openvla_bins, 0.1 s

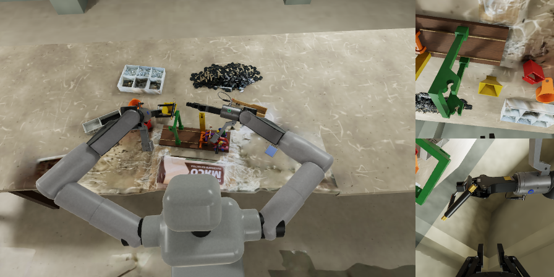R -77 -147 1036, -97 -24 6, -10 17 -98, 20. L -234 -127 1127, 17 -21 96, -98 3 18, 6. Camera 1145, -1 -48 -88

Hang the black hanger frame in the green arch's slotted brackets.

128 128 128 128 128 128 75 126 132 134 133 123 133 0
